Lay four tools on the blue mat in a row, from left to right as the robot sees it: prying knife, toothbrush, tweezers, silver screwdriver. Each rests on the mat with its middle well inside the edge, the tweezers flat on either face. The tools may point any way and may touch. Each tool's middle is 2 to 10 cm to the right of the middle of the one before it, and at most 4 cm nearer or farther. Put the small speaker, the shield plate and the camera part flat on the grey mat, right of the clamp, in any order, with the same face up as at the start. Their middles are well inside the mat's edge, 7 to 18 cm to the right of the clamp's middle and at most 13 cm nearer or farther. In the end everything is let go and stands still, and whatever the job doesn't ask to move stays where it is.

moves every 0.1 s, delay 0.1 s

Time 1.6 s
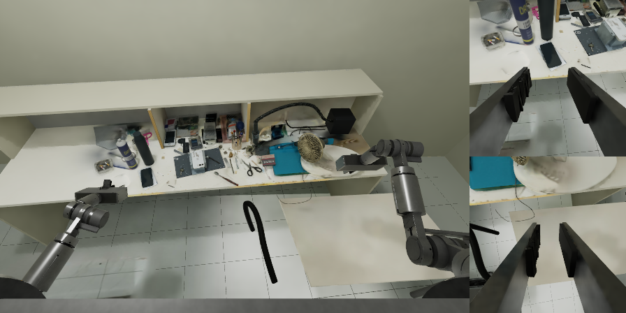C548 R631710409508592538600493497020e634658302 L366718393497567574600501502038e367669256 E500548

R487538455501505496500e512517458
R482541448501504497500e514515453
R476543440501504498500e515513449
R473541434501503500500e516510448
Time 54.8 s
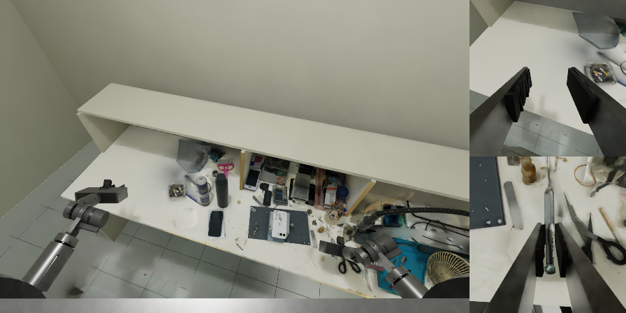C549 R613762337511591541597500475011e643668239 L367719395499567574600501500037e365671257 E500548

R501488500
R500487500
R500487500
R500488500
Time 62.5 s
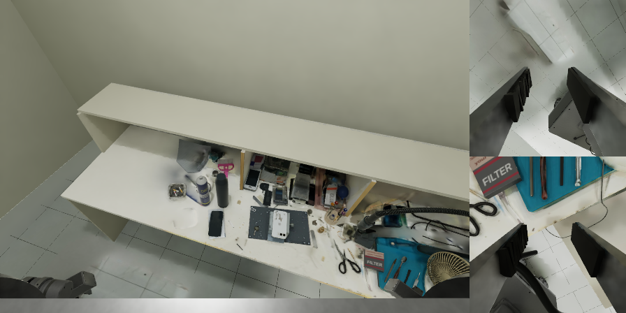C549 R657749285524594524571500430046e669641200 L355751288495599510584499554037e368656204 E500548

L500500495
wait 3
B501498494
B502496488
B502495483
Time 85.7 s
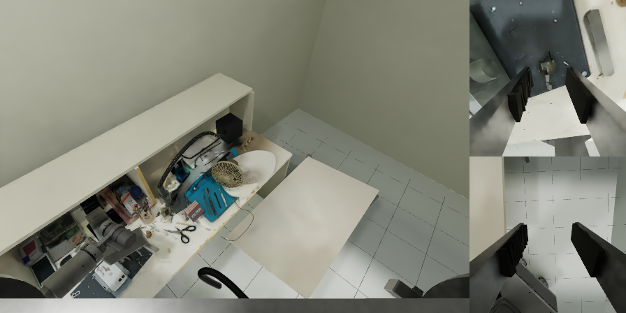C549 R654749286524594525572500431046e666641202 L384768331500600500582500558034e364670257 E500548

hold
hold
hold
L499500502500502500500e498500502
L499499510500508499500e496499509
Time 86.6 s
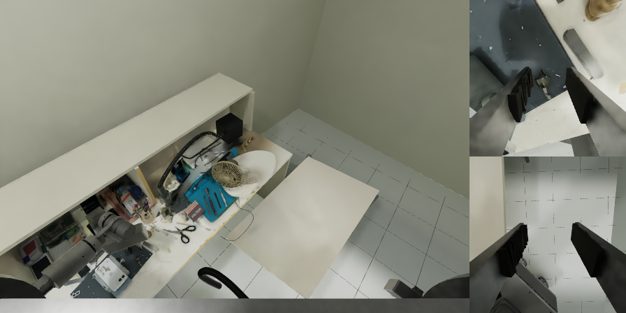C549 R654749286524594525572500431046e666641202 L382767340501600500594499535034e361669265 E500548

L488493531501523501500e488493530
L487493527501520501500e489493526
L488495520500515501500e492494521
L492496513500509500500e496496513
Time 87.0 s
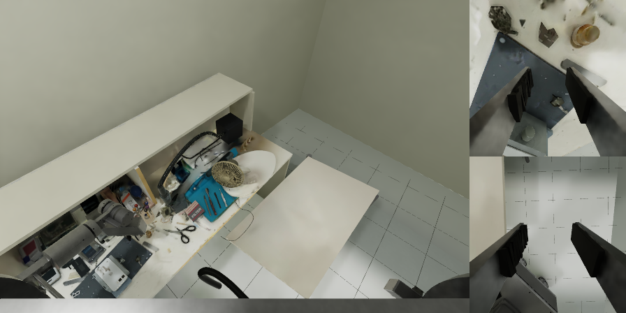C549 R654749286524594525572500431046e666641202 L377764351500600500600500502034e356666276 E500548

L498498505e499499505
hold
hold
hold
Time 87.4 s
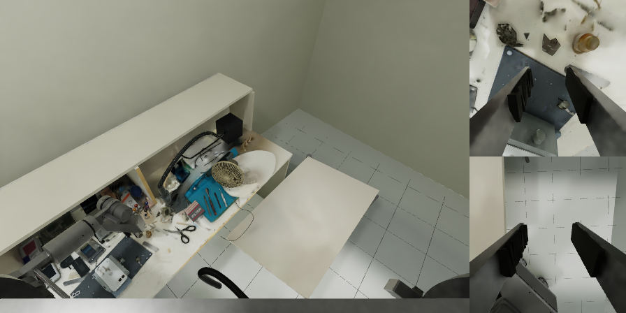C549 R654749286524594525572500431046e666641202 L376764354500600500600500496034e356665280 E500548

hold
L501508504e505499506
L503524512e515498519
L505532517500499500500e522495527
L504524513e518495523
L502508505e507498510
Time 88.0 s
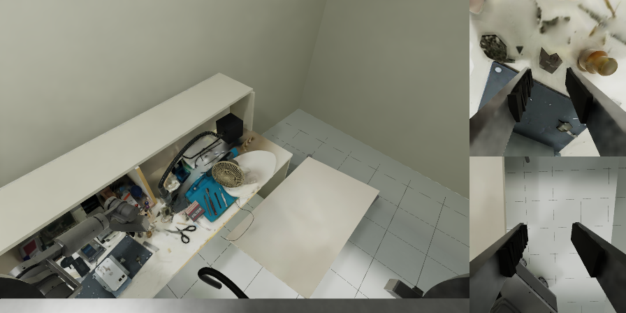C549 R654749286524594525572500431046e666641202 L377774359500600500600500498034e361664286 E500548

hold
hold
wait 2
L500504500e503499503
L500512500e506499506
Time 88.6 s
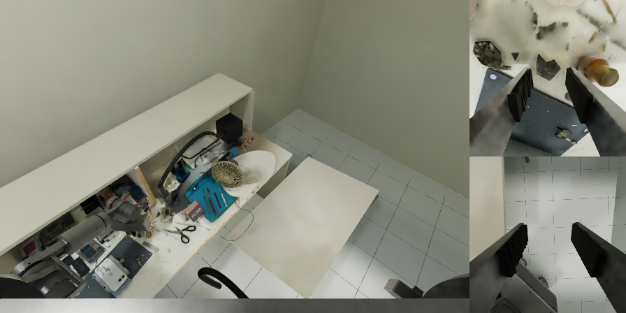C549 R654749286524594525572500431046e666641202 L378775359500600500600500498034e362664288 E500548

L500513500e507498507
L500505500e504499504
hold
hold
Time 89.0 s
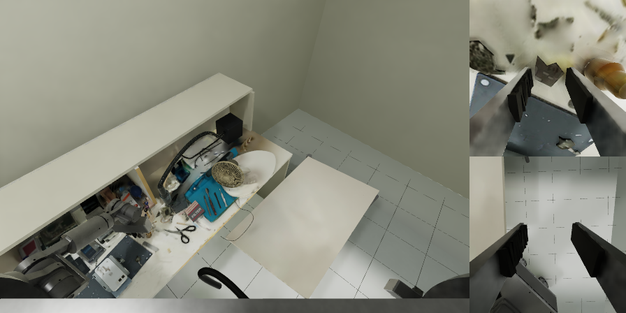C549 R654749286524594525572500431046e666641202 L377779359500600500600500498034e364663290 E500548

hold
hold
L500500500500500500488
L500500500500500500488
L500500500500500500495
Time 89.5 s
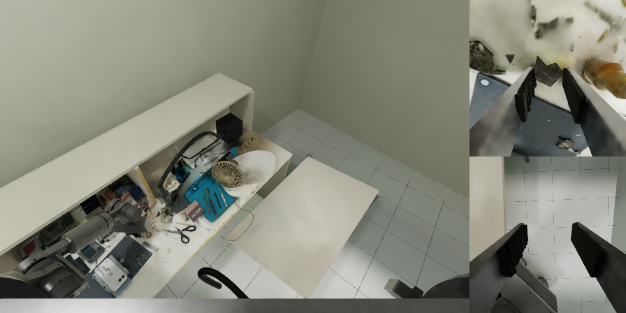C549 R654749286524594525572500431046e666641202 L377779359500600500600500498028e364663289 E500548

L500500500500500500495
L500500500500500500495
L500498500500500500505
L500495500
L500493498
L500492497
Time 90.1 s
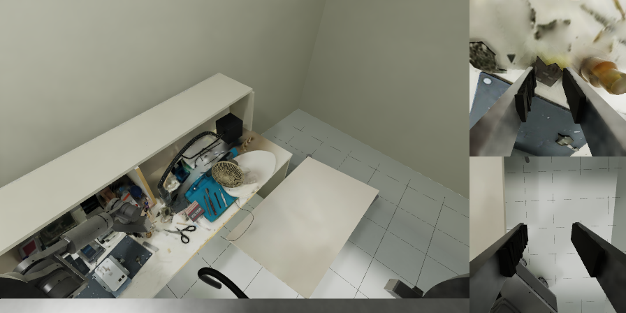C549 R654749286524594525572500431046e666641202 L378777359501600500600499497028e364663289 E500548

L499496498
hold
hold
hold
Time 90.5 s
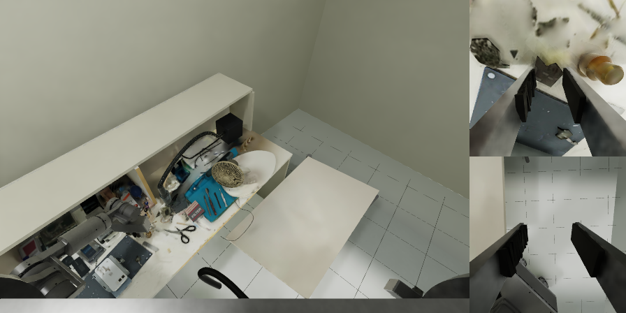C549 R654749286524594525572500431046e666641202 L378775359501600500600500497028e362664287 E500548

L500500495
L499500490
L499500488
L499500488
L499501488
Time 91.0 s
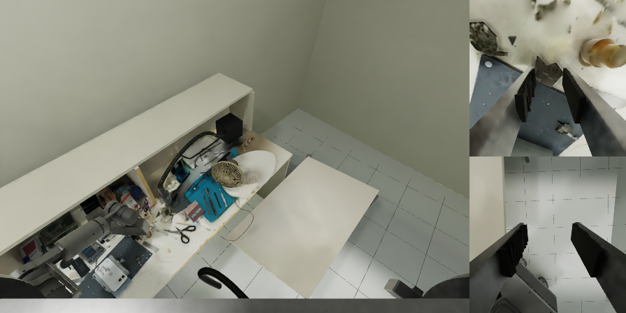C549 R654749286524594525572500431046e666641202 L377775355501600500600499497028e360665283 E500548

L499500488
L499500488
L499501487
L499501487
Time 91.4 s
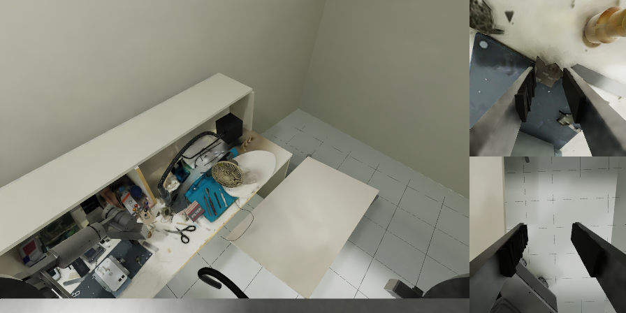C549 R654749286524594525572500431046e666641202 L377775350501600500600499497028e358666278 E500548

L499500488
L499500488
L499500488
L499500488
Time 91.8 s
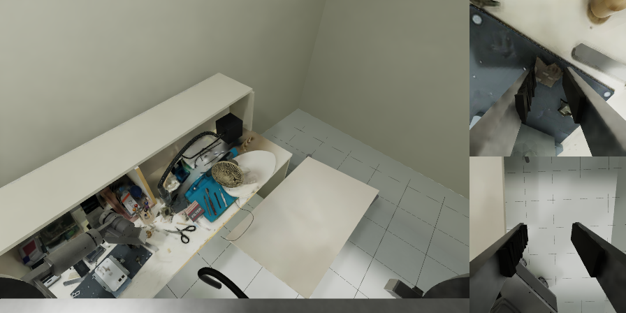C549 R654749286524594525572500431046e666641202 L377775344501600500600499497028e356667273 E500548

L499501489
L500501493
L500503497
L500505498
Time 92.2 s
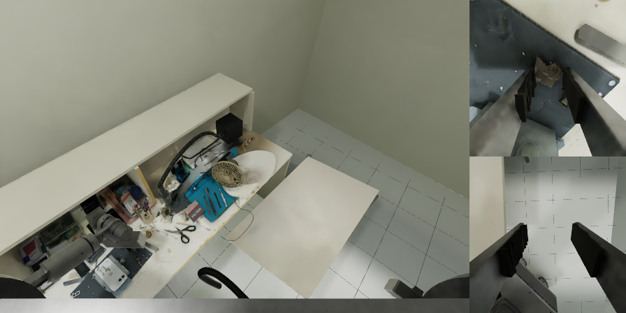C549 R654749286524594525572500431046e666641202 L377775341500600500600500498028e355667269 E500548

L500505498
L500505499
L500503500500500501514
L500500500500500500510
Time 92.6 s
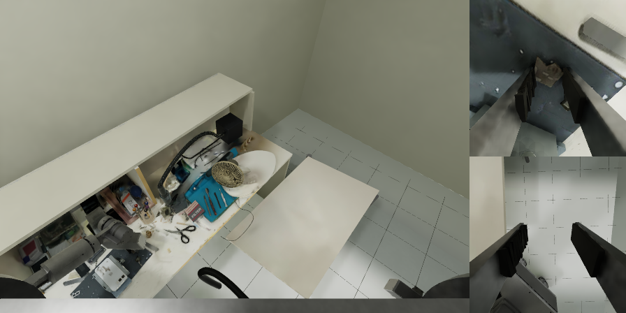C549 R654749286524594525572500431046e666641202 L376777340500600500600500498032e356667269 E500548

hold
hold
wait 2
L500498500
L500495500
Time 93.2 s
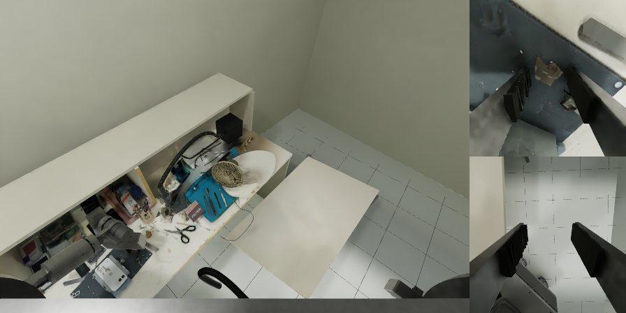C549 R654749286524594525572500431046e666641202 L377777340500600500600500498038e356667269 E500548

L500491500
L500488500
L500487500
L500487500
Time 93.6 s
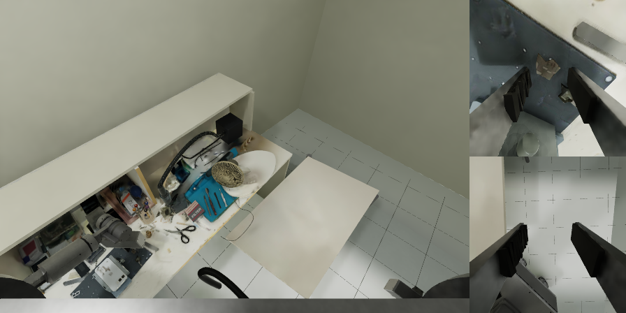C549 R654749286524594525572500431046e666641202 L377773340500600500600500498038e354667268 E500548

L500492500
hold
hold
hold
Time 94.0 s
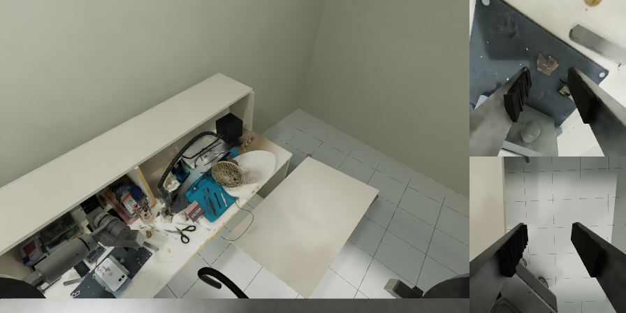C549 R654749286524594525572500431046e666641202 L377770340501600500600499498038e353667267 E500548

L497499505501497501500e501500500
L489496516505490502500e501501499
L482492528510482503500e501501496
L477489533513478503500e501501494
L475487532514478502500e500501494
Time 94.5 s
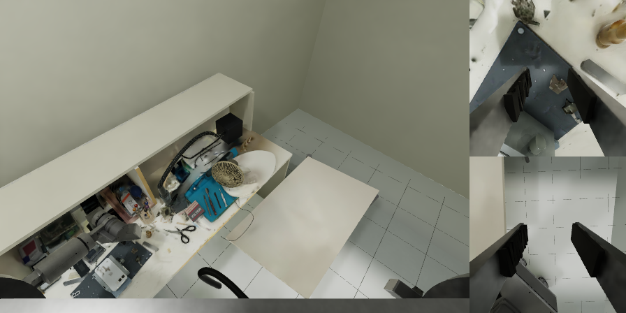C549 R654749286524594525572500431046e666641202 L370767349496599511598502518038e354667266 E500548

L478488526512481502500e500501495
L486492515507488501500e501501498
L496497505502496500500e501500499
hold
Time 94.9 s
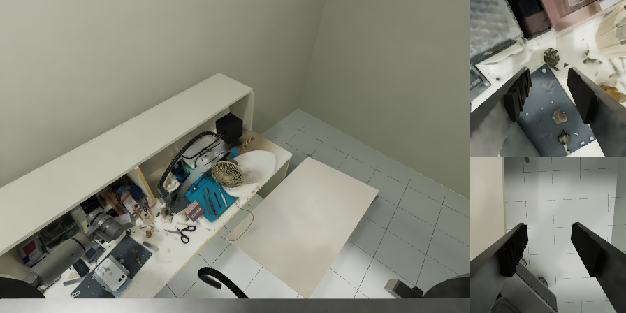C549 R654749286524594525572500431046e666641202 L363763359489597524591500541038e354668265 E500548

hold
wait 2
L500507504e502500506
L498523513e508499518
L496532518e512498527
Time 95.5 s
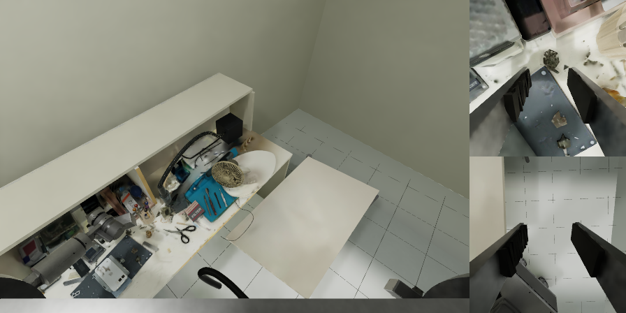C549 R654749287524594525572500431046e666641202 L362766360489597524591500541038e355668267 E500548

L497525514e510498523
L499509505e504499510
hold
hold
